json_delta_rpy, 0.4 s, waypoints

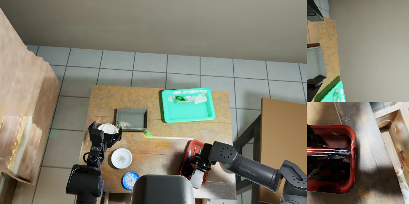R 326 -191 25, 0 0 -100, 37 93 0, 15. L 462 233 197, 95 -13 -29, -14 -99 0, 107. Camera 26 25 1342, 43 1 -90, 6 -100 1

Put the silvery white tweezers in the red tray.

{"right": {"position": {"x": -1.8, "y": -0.5, "z": 15.1}, "rotation": {"roll": 0.1, "pitch": 0.4, "yaw": -0.1}, "grip": 0.15}}
